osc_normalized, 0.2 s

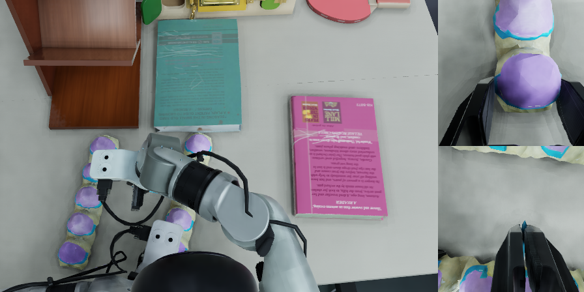R 314 89 43, 5 29 -96, 100 -8 3, 3. L 214 34 12, 62 -18 -76, -28 -96 0, 45. Camera 17 -2 854, 42 -5 -91, -3 -100 5

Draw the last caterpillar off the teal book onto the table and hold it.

[-0.007, 0.018, 0.009, 0.002, 0.000, 0.007, 1.00, 0.000, 0.000, 0.000, 0.000, 0.000, 0.000, 0.04]
